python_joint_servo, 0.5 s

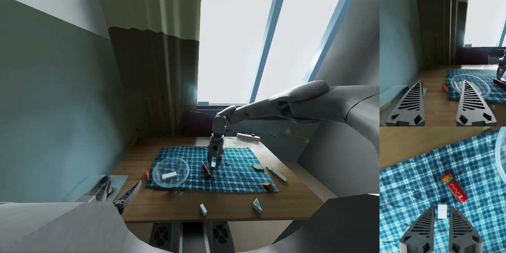R joints 13 -30 -126 -73 2 26 58, 289 -157 19, 0 0 -100, 39 92 0, 45. L joints 165 -6 -14 -148 -11 -8 -13, 58 291 165, 97 0 -24, 0 -100 0, 118. Base. Camera -243 25 586, 89 -3 -45, -3 -100 1
right.servo_j([0.224, -0.518, -2.203, -1.283, 0.031, 0.448, 1.005])
right.gripper.move(0.045)
left.servo_j([2.886, -0.106, -0.238, -2.591, -0.184, -0.148, -0.219])
left.gripper.move(0.118)
base.move(0.000, 0.000, 0.000)

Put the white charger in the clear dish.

right.servo_j([0.222, -0.514, -2.203, -1.278, 0.031, 0.445, 1.005])
right.gripper.move(0.030)
